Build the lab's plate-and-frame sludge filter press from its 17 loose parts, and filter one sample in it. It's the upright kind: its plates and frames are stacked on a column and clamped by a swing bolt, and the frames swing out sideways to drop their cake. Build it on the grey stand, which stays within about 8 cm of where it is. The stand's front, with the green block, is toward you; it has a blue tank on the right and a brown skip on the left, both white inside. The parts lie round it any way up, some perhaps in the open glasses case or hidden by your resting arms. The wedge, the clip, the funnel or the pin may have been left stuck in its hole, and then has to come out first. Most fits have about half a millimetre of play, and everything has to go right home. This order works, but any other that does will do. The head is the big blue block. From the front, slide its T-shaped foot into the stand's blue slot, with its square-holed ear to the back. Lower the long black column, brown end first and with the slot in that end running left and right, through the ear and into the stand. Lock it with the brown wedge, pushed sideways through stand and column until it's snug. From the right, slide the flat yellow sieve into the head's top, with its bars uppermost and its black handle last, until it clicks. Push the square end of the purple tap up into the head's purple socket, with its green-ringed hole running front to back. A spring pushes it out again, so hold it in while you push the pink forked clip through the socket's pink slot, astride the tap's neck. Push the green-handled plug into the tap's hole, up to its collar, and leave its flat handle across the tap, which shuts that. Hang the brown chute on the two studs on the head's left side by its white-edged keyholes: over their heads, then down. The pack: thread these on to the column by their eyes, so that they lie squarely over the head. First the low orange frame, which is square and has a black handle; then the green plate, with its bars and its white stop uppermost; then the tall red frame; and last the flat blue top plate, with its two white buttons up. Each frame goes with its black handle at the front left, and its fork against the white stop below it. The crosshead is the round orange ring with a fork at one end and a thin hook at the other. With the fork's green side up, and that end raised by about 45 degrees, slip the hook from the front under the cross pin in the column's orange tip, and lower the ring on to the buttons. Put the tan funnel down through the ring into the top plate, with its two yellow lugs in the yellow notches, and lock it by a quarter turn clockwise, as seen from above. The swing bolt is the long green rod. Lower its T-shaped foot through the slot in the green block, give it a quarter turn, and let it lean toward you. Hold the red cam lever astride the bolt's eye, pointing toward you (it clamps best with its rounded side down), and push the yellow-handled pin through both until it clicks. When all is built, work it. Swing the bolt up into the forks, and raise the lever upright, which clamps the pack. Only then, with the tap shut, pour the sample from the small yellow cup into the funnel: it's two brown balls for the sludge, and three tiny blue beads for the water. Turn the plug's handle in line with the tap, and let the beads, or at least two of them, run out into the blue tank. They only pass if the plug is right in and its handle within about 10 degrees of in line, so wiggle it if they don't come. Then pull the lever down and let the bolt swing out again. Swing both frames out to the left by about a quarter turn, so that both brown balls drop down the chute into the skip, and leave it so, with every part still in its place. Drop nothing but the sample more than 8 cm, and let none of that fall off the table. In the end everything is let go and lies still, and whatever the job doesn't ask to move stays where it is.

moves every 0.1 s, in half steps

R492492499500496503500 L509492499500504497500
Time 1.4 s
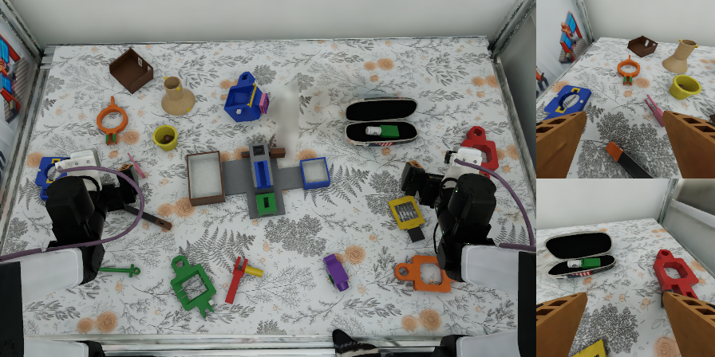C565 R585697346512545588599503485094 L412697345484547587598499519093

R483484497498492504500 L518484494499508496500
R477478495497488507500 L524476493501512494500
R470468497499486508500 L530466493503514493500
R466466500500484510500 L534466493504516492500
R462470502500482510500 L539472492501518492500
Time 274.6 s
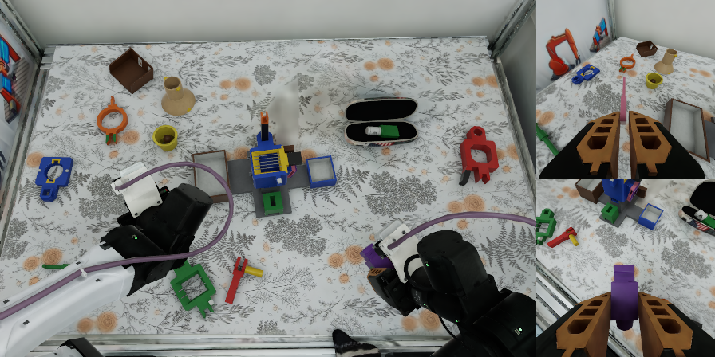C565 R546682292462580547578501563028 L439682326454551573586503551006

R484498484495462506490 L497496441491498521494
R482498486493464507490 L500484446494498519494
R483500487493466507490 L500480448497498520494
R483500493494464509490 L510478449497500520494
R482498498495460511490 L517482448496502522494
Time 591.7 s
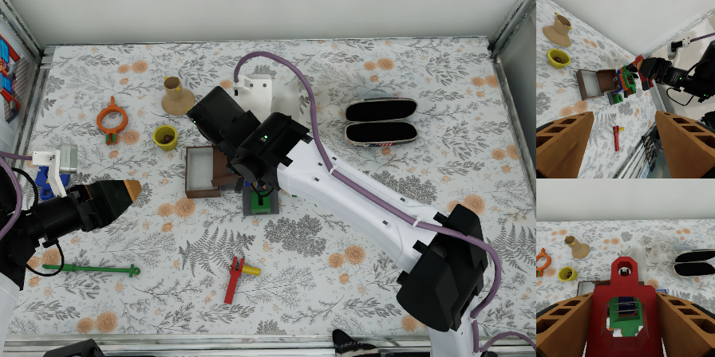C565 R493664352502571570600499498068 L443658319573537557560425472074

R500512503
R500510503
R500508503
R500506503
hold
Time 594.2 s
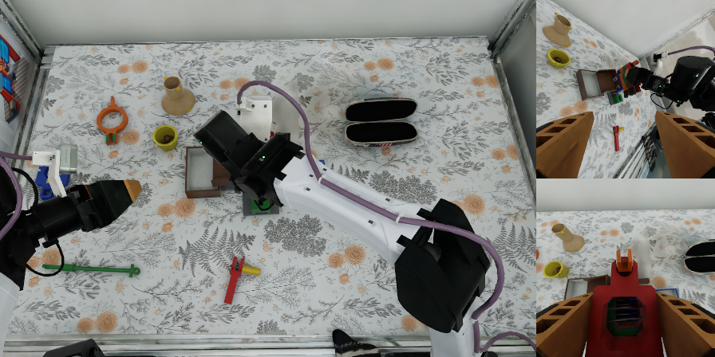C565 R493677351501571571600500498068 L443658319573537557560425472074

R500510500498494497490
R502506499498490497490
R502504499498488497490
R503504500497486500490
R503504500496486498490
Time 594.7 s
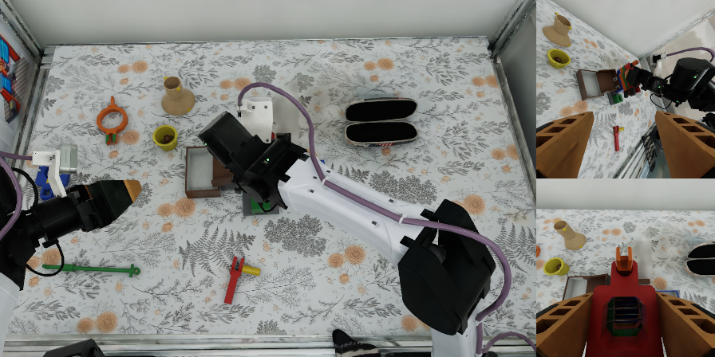C565 R493678351499571571600500502068 L443658319573537557560425472074

R502504499496488498490
R502504499498492497490
R500504500499494498490
hold
hold
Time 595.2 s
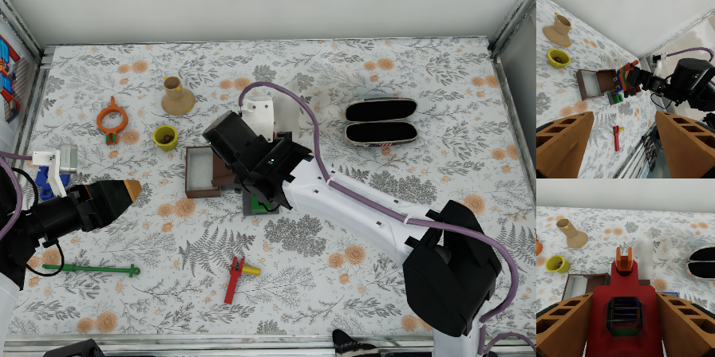C565 R493678351496571571600499506068 L443658319573537557560425472074

hold
hold
hold
hold
hold
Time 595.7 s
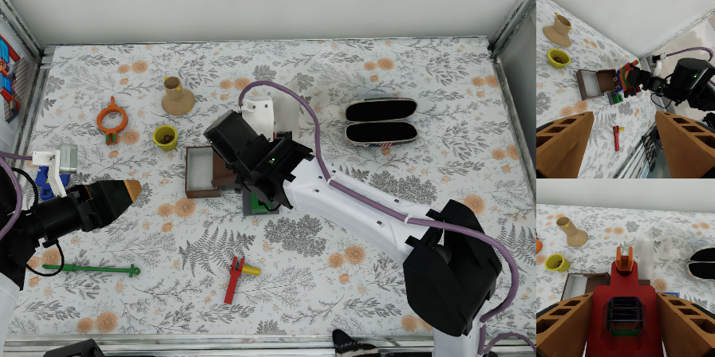C565 R493678351496571570600499507068 L443658319573537557560425472074

R502502499500500500514 L485512510491486504515
R503502498500500500507 L471524521484474509515
L458534530479462512509
R503504500 L450540536476456515500
R504508502 L445544537473452514500
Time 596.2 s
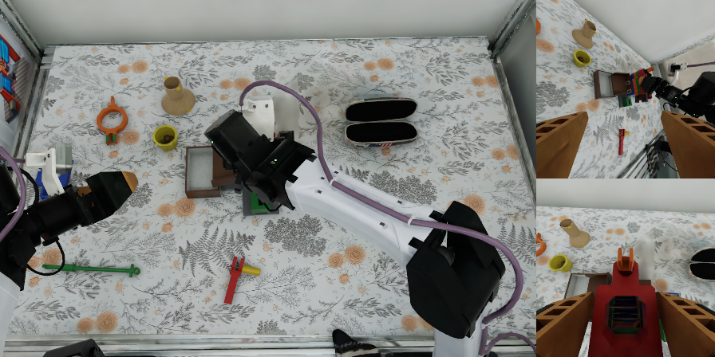C565 R493678351494571570600501508075 L437662323560547564567427490089

R506508501 L446544538473452514500
R505502494 L446546538472452515500
R506496488 L443548541472450515500
R505488479 L441544542473448517500
R507478473 L438538544476448517500
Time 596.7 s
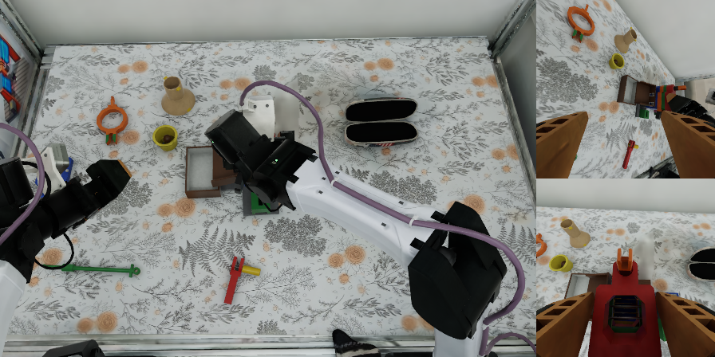C565 R493677351493571571600501508075 L429673327538564567572434522089

R513472466 L438530547478448518500
R515470455498500497500 L434522549480448520500
R523480457498494501500 L434516552483448522500
R532488462500488503500 L434514552483448522500
R536496472500482510500 L434518549482446520500
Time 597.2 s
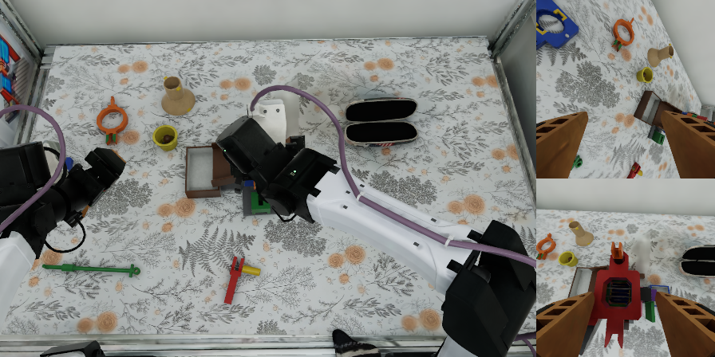C565 R497671344489570570599503512075 L421681333513578561568448552089

R526490481506474518500 L433518548481446521500
R529490492509470526500 L434520545481446521500
R527486496511466529500 L435522539479446522500
R521486492512460533500 L436526534476448522500
R517484490513456535500 L437530528474448521500
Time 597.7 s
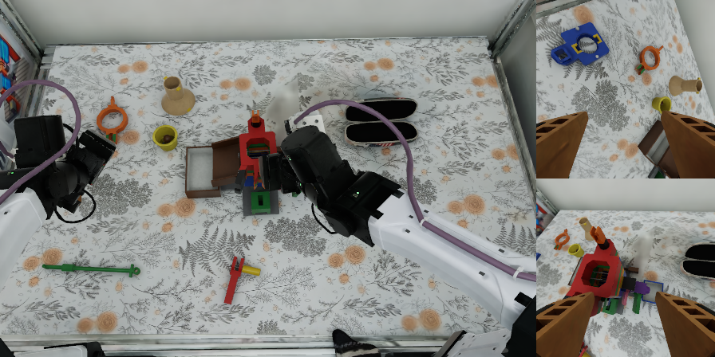C565 R509673340470566568595516527075 L411687342488585551554462575089

R515486487514454537500 L437532523471448521500
R512486486515452538500 L438536517471446521500
R511488485516448540500 L440538513469448522500
R513490481516446540500 L441538510467448523500
R512490479518446539500 L443536506466450522500
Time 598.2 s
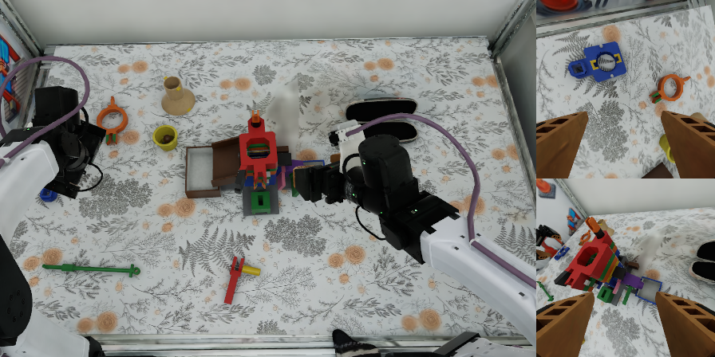C565 R520676337444555561582533546075 L401694350469589532533478592089

R505486477518448536500 L448532500468454520500
R495482479518454532500 L459526490471462518500
R490480480517460527500 L463522482473468517500
R490486483516466523500 L466520480474472516500
R494496485511472519500 L469518480476476515500
